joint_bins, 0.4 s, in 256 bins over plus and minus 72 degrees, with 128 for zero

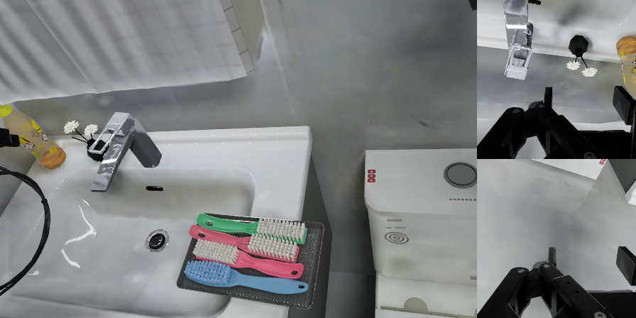R joints 4 -64 35 -153 20 121 26, 297 -242 395, 51 1 -86, 3 100 3, 64. L joints -11 -41 28 -164 3 160 25, 448 551 302, 59 -13 -80, 18 98 -2, 64. Camera -120 36 715, 66 14 -74, -12 -95 -29

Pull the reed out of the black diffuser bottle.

122 140 140 140 130 132 137 182 116 137 140 130 124 138 137 181
